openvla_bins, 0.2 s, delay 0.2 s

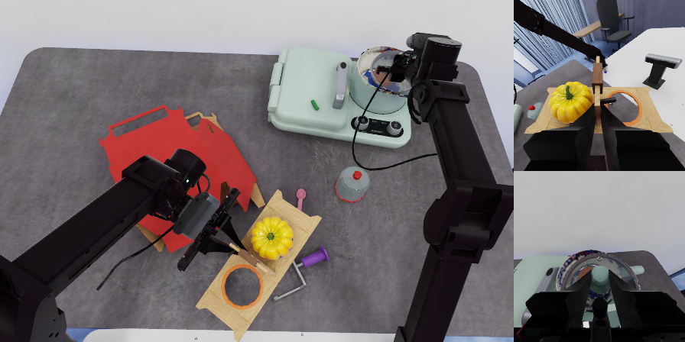R 360 -256 896, 9 -51 85, 99 11 -4, 30. L -27 147 690, 78 59 21, -58 80 -14, 5. Camera 850, 3 -48 -88

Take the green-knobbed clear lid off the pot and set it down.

143 144 119 128 132 135 45 129 128 128 127 127 129 0
